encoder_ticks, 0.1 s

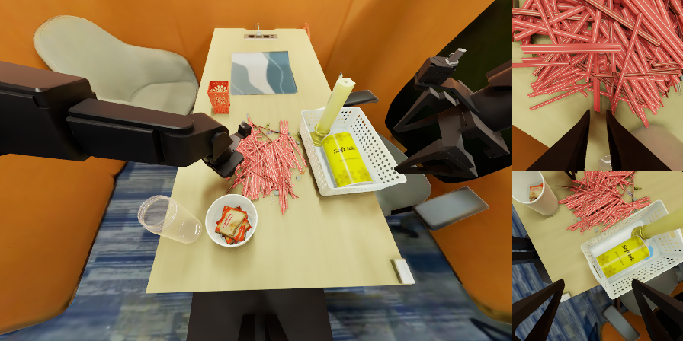R joints -70 77 65 -129 -92 15 75, 400 -245 220, 15 34 -93, 91 -42 -1, 99. L joints 75 -33 -105 119 84 48 -62, 459 93 42, 9 -9 -99, -66 -75 1, 23. Torso joints 120. Base. Camera 221 24 444, 51 -2 -86, -2 -100 1
1250,2930,2791,582,999,2217,2902,99,2906,1673,851,3407,2999,2589,1346,23,120,0,0,2048

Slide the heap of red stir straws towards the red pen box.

1250,2930,2791,582,999,2217,2902,100,2896,1675,846,3398,2995,2586,1353,24,120,0,0,2048
